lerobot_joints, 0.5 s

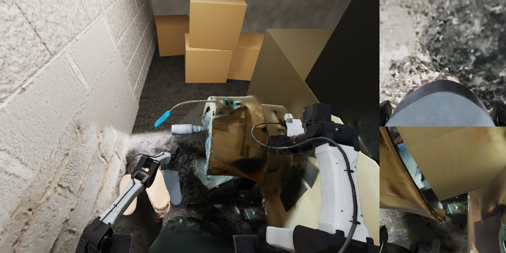R joints -13 78 97 -83 -5 -10, 276 -361 648, 44 -1 -90, -3 -100 0, 98. L joints -24 191 146 -35 -5 -22, 493 102 51, 19 0 -98, -3 -100 -1, 88. Camera -81 0 1170, 66 -2 -75, 0 -100 3
{"right_j1.pos": -13.3, "right_j2.pos": 77.7, "right_j3.pos": 96.7, "right_j4.pos": -83.4, "right_j5.pos": -5.0, "right_j6.pos": -10.5, "right_grip.pos": 100, "left_j1.pos": -24.5, "left_j2.pos": 191.1, "left_j3.pos": 145.5, "left_j4.pos": -34.8, "left_j5.pos": -4.6, "left_j6.pos": -21.9, "left_grip.pos": 90}

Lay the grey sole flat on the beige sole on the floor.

{"right_j1.pos": -13.3, "right_j2.pos": 77.7, "right_j3.pos": 96.7, "right_j4.pos": -83.4, "right_j5.pos": -5.0, "right_j6.pos": -10.5, "right_grip.pos": 100, "left_j1.pos": -24.7, "left_j2.pos": 174.8, "left_j3.pos": 137.4, "left_j4.pos": -44.5, "left_j5.pos": -2.0, "left_j6.pos": -23.5, "left_grip.pos": 48}
